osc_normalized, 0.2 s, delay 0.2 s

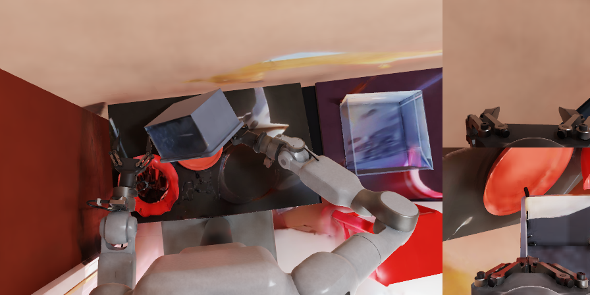R 448 -46 147, 48 80 -37, -56 60 57, 3. L 418 210 319, 96 -15 -26, -16 -99 -1, 89. Camera 273 -44 1408, 7 -1 -100, -10 -99 0

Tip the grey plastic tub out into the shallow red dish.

[0.002, 0.000, -0.003, 0.000, 0.000, 0.000, 1.00, 0.000, 0.000, 0.000, 0.000, 0.000, 0.000, -1.00]
